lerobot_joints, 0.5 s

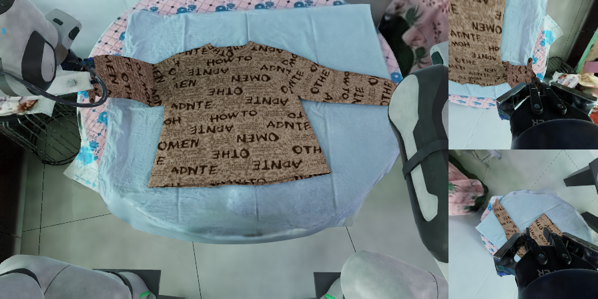R joints -25 -52 11 -156 16 121 -78, 355 -369 339, 30 -1 -95, -78 57 -25, 42. L joints -14 -13 24 -137 11 142 -11, 527 416 272, 28 8 -96, -25 97 0, 9. Camera -5 -4 933, 44 4 -90, 2 -100 -4
{"right_j1.pos": -24.5, "right_j2.pos": -52.3, "right_j3.pos": 11.1, "right_j4.pos": -156.4, "right_j5.pos": 16.2, "right_j6.pos": 121.2, "right_j7.pos": -78.1, "right_grip.pos": 47, "left_j1.pos": -13.6, "left_j2.pos": -13.5, "left_j3.pos": 24.4, "left_j4.pos": -137.1, "left_j5.pos": 10.9, "left_j6.pos": 142.1, "left_j7.pos": -10.9, "left_grip.pos": 10}

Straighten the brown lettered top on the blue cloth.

{"right_j1.pos": -24.5, "right_j2.pos": -52.3, "right_j3.pos": 11.1, "right_j4.pos": -156.4, "right_j5.pos": 16.2, "right_j6.pos": 121.2, "right_j7.pos": -78.1, "right_grip.pos": 48, "left_j1.pos": -12.8, "left_j2.pos": -4.6, "left_j3.pos": 29.6, "left_j4.pos": -134.6, "left_j5.pos": 3.6, "left_j6.pos": 146.0, "left_j7.pos": -2.4, "left_grip.pos": 0}
